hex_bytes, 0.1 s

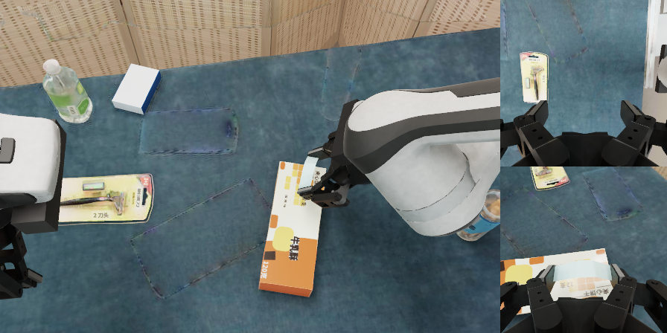R 103 691 337, -58 79 18, 29 0 96, 63. L -233 477 156, 1 100 1, 10 1 -100, 85. Camera 801, 0 89 45, 100 0 0

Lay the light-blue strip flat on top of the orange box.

7DC7F582F7F98377FCB8D800800800800800800002
